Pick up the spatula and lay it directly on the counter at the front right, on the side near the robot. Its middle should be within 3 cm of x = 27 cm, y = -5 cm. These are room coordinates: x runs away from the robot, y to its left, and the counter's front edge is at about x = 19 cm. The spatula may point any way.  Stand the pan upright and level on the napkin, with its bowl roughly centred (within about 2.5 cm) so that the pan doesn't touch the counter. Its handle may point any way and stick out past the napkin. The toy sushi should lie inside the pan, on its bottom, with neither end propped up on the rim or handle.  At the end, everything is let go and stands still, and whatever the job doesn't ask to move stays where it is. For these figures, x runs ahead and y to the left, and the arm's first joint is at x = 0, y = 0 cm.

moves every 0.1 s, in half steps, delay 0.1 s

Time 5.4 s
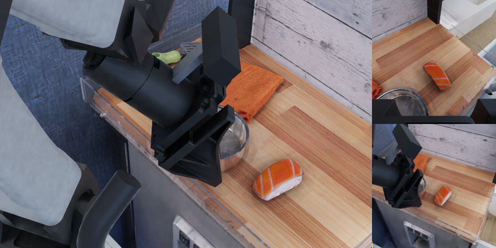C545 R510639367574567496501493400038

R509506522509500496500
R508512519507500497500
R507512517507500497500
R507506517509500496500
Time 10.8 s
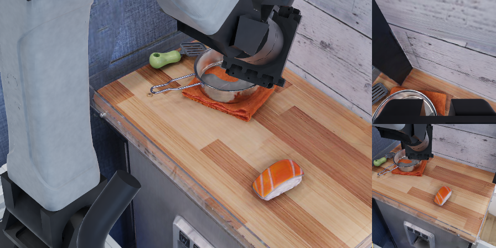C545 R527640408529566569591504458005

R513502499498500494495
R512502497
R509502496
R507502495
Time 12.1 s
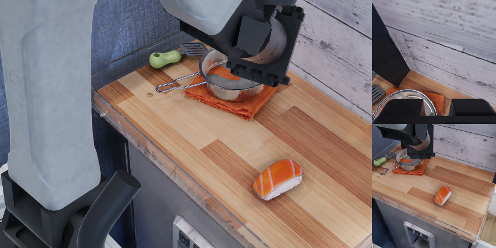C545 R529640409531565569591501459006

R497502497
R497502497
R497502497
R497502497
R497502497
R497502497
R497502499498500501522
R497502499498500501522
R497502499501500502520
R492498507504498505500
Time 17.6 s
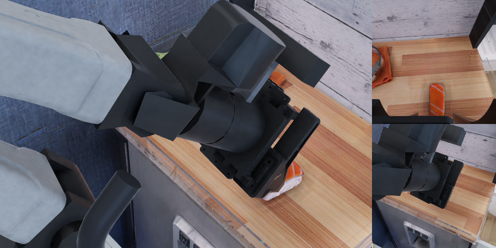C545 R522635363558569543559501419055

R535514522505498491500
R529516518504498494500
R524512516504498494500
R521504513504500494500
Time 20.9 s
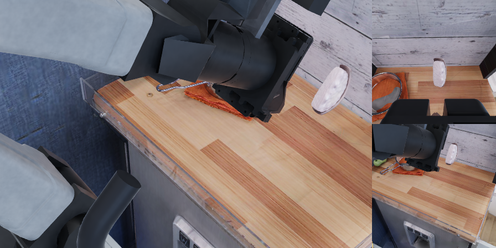C545 R526624379561561550564500423000

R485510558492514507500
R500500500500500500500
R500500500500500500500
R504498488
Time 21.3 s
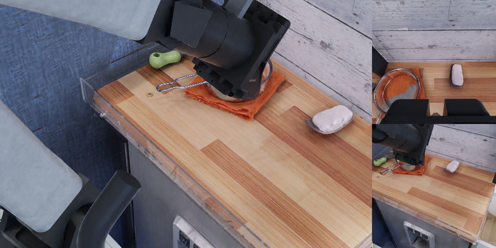C545 R522627386558567547563500422000

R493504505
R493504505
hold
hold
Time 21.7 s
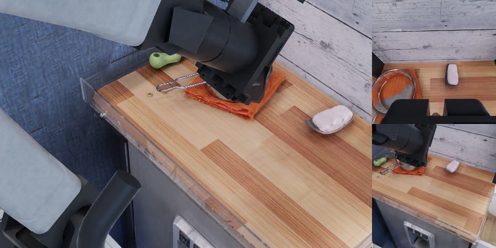C545 R523627385558566547563500422000

R526504496509500507516
R553504493517504515516
R552502494518504512514
R552492507521500509516
R547482524526494505518
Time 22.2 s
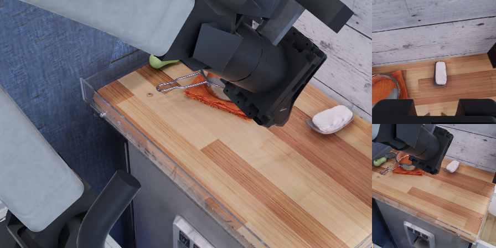C545 R529631381556570545557507418020

R553482524526494505511
R554482517523498504500
R540482518520496501500
R533484521515494500505
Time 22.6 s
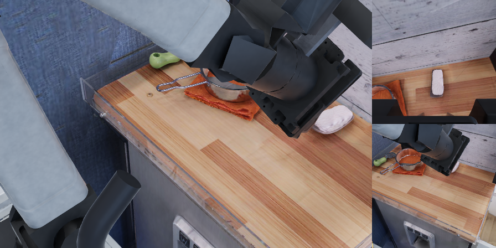C545 R535631382552568551555518419035

R525488520513496499505
R527490517510496498500
R526492515509498496500
R528492515510500498500
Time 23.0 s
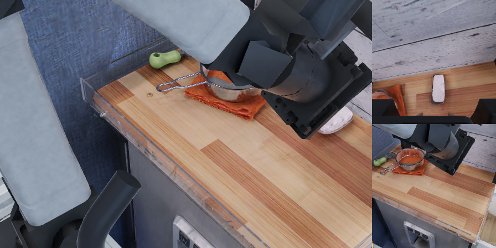C545 R537632383550567554556522420039

R529492514510500498500
R527488513509500496500
R522484511508500494500
R515484509507500495500
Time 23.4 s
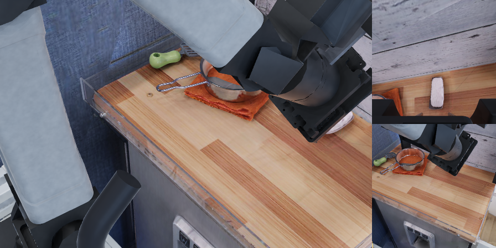C545 R539634384549567555556524421039

R514484507507500495500
R514486507505500496500
R511486506506500498500
R510488504
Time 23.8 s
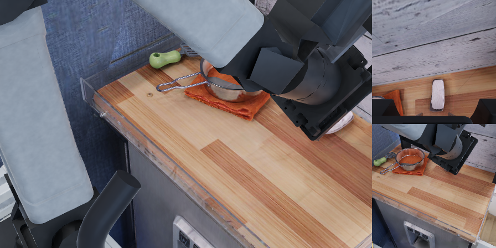C545 R540633385550566557556525421039

R508492503
R503496503
hold
hold
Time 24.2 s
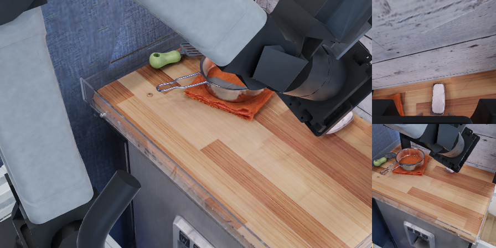C545 R541631386551564558556526422039

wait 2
R512518508498502501500
R522530517
R524530516
R521526515
R519516516501504493500
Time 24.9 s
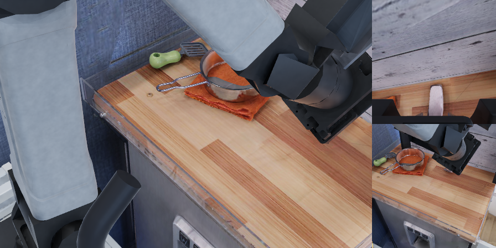C545 R543637387549566557555527421039

R523514519501504493500
R519514516501504493500
R518512512500504494500
R512504508500504494500
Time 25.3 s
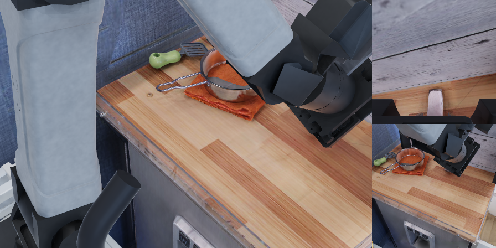C545 R546640389550566557555527421039

R510504509
R509506507
R507514508
R505516507
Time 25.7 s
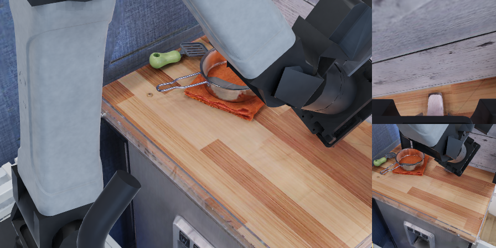C545 R547641390551565557554527420039

R504510505
R502506504
R501506502
R500506500
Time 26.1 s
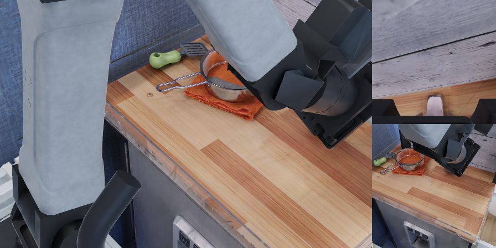C545 R548642391552564557554527420039

R498506501
R498506501
R498506501
R497506499
R497506499
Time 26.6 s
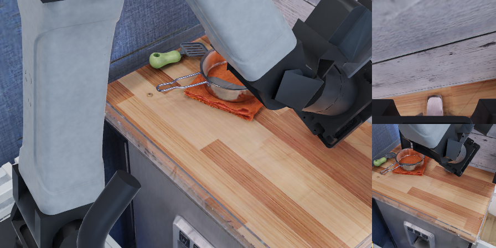C545 R548642391553564556554526420039

R497506499
R497506499
R497506499498500501460
R497506499498500501460
R497504499498500501473
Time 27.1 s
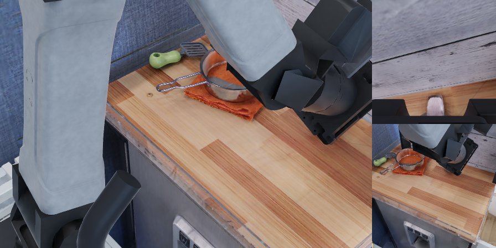C545 R548642391553564556554526420026

R497504497498500501475
R497504497499500503475
R497504497499500503475
R495492493490498497490
R493480492484498493490
R493474483471496486490
R494470474462496481490
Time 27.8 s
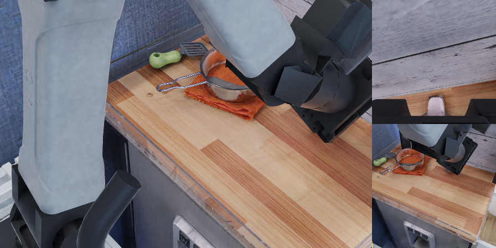C545 R547642391553565554555522419025

R504470468455496475490
R513472462454496471490
R515478457451496470490
R513480453450496469490
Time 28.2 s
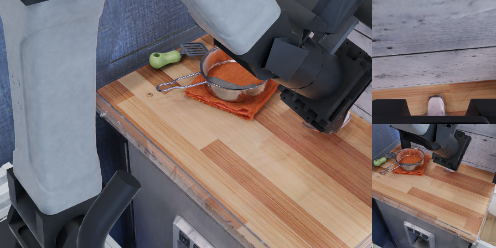C545 R546641389558570542559500419025

R514478455450496469490
R517474456450496467490
R516476455450496469490
R515478453450496469490
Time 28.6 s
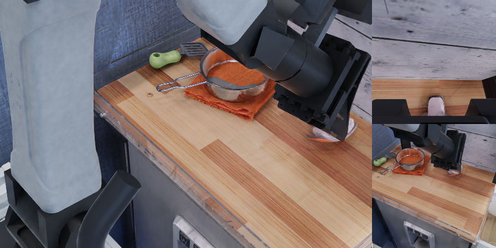C545 R547641384566570528560473424025

R513482452450498469490
R510486451448498469490
R510492451448496469490
R511494452448496469490
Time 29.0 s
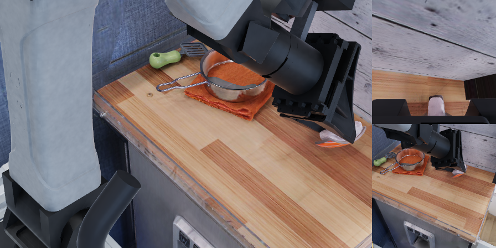C545 R549638379575564514556448435025

R511492452448496469490
R512488456450496469490
R513486462453498470490
R512488467458498472490
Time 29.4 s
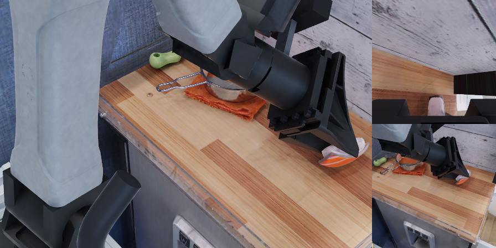C545 R549640373582557501551428453025

R511486474466498475490
R509490479476498479490
R507494484484498483490
R504500488488498486490
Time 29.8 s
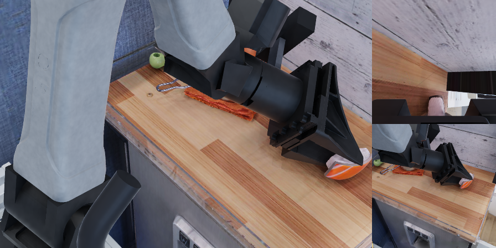C545 R551640370587548494544416468025

R501502491491498489490
R499500492493498494490
R497500493
R497500493
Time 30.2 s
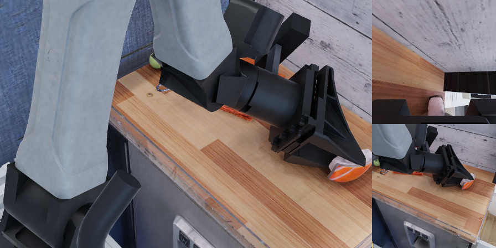C545 R551640370590543492539413471025

R497500493
R497500493
R498500494
R498500494
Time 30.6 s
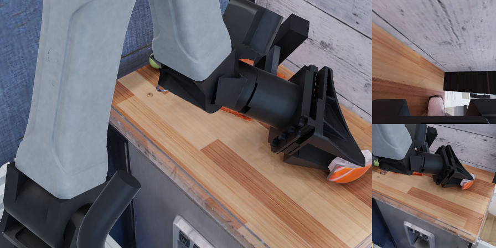C545 R551640369590543492539412472025

hold
hold
hold
hold
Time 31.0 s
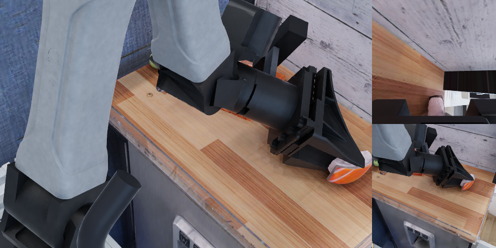C545 R551640369590543493539412472025

R498500501500500500514
R498500501500500500505
R500500500500500500505
R498506501
R498506501
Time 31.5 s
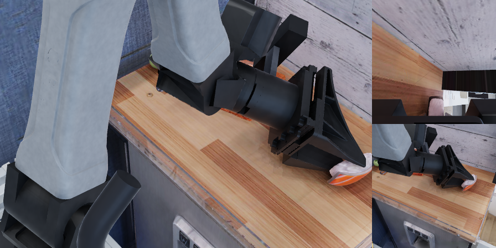C545 R551640369591542492538412473030

R498504501
R498504501
R487502510507500506500
R473500520513502510500
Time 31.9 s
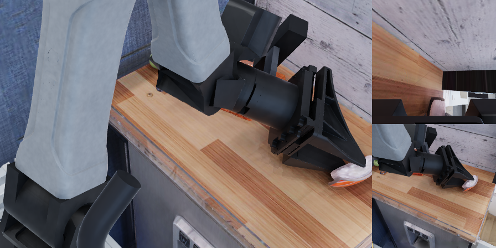C545 R551640369590542492538412472030

R464498523527504519500
R463496526538506523500
R475490517545508525500
R485484515547508524500
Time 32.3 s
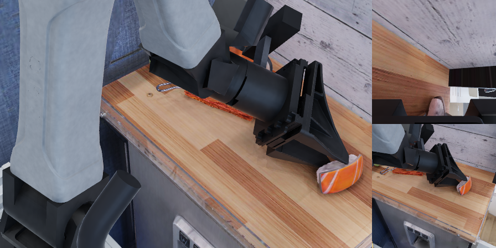C545 R545640371586551496546419463030

R492478512548508523506
R496474510548508523506
R496472512548508523510
R497472514548506523506
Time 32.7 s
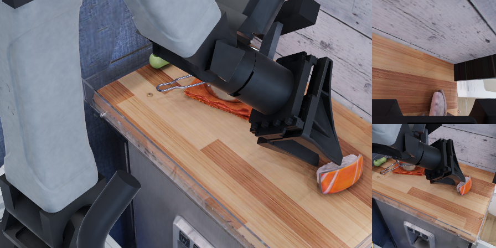C545 R543638370579561504553436445036

R498470516548506523510
R499468513548506523506
R500466515548504521509
R502464514548504521505
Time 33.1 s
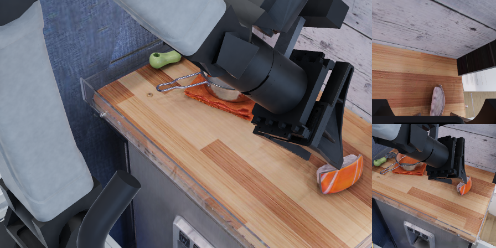C545 R541636369570570515557457430047

R502462516549504519508
R502460516549504519500
R502458516549504519500
R504456516549502519500
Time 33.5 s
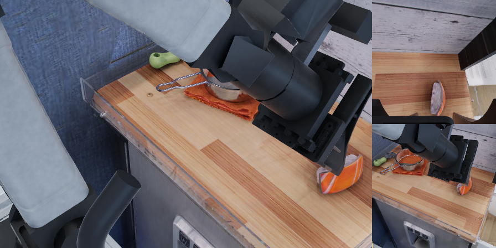C545 R539634367562574527557481420055

R508460519537500511500
R511464521525498503500
R512468523514498497500
R517470519510498492500
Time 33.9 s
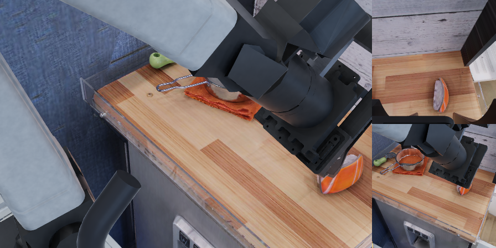C545 R538633367555575537556499417055

R521468515507500491500
R525468514506500489500
R524470512504500490500
R518478508503500490500
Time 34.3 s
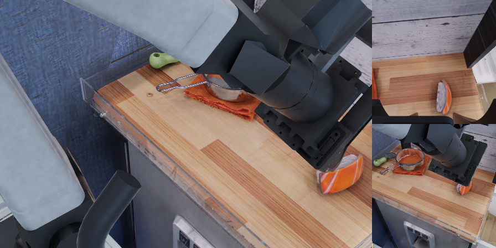C545 R538631368555574539557501418055

R510488503502500495500
R504496500
R504498500
R504498500
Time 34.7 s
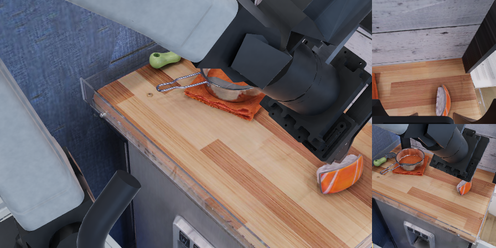C545 R540629369557572540557501418055

hold
hold
hold
hold
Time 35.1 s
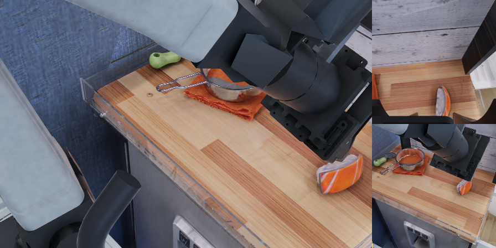C545 R540629369557571540557500418055

hold
R507520506498500501508
R516536513498500501508
R521558515498500501512
R519572516498502501506
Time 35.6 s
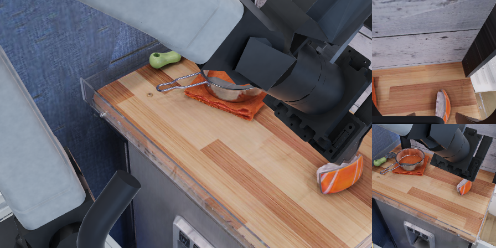C545 R542630370558571541557500418064

R513564510498502501505
R504556505
R492530512
R481510523
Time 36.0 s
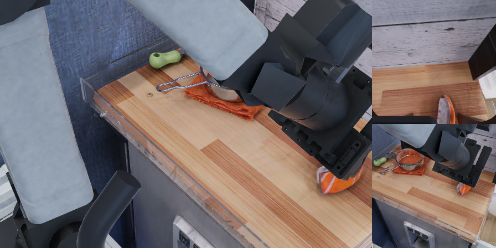C545 R545638373557571541558500418070

R468496533
R462488533
R467478505497506503500
R472472475497508503500
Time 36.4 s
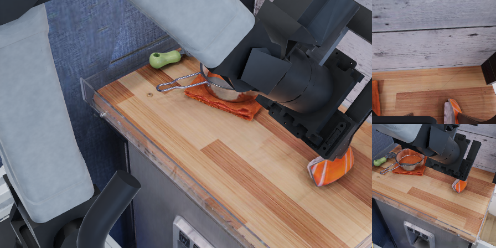C545 R540636381557569544561500421070

R480476452496508506491
R482488445492508507491
R476506447490504513500
R473518459488500513500
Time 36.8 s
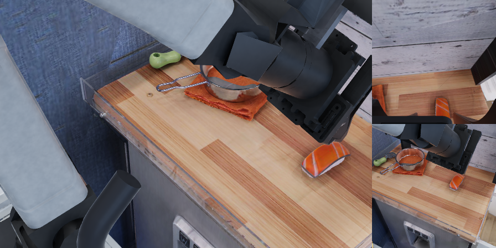C545 R541628376562566542556500417062

R470518465490498513494
R473516470492498512494
R474514469494498511500
R474514469494498511500
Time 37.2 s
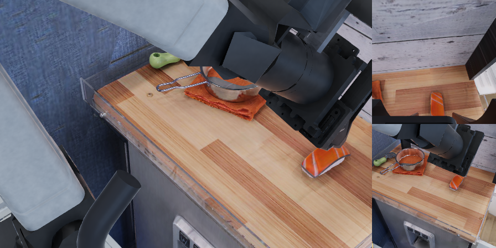C545 R540627373561568541556500417054

R474516469493498509500
R474516474491498510500
R474522478491498510500
R475526482492498512500
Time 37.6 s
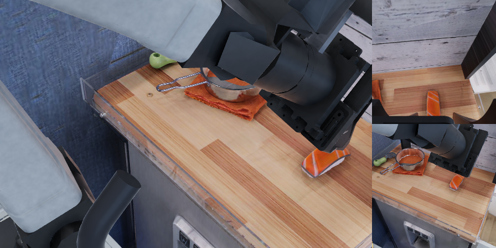C545 R540626371561567541556500417055

R476526484494498511500
R479526485494498511500
R479524485494498511500
R479524485494498511500
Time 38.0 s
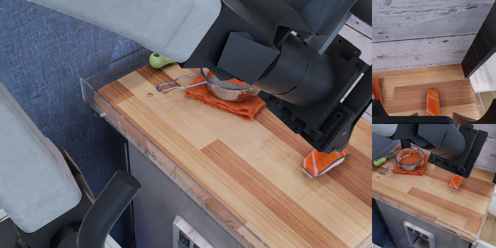C545 R540626370561568542557500418055

R479522487493500509500
R484518492494500507500
R489512494
R497504497
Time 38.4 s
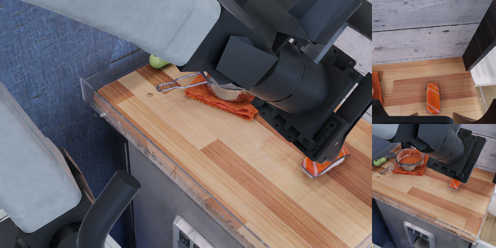C545 R537629368557572540557500418055

hold
R504498500
R504498500
R504498500
R503498501
R503498501
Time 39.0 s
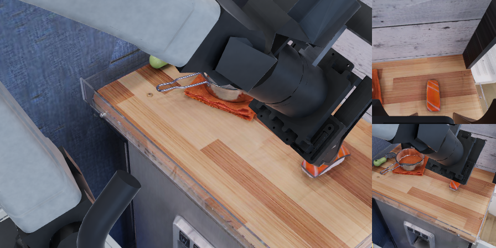C545 R537629368557572539557500418055

hold
hold
R503498503
R503498503
hold
hold
R503498503
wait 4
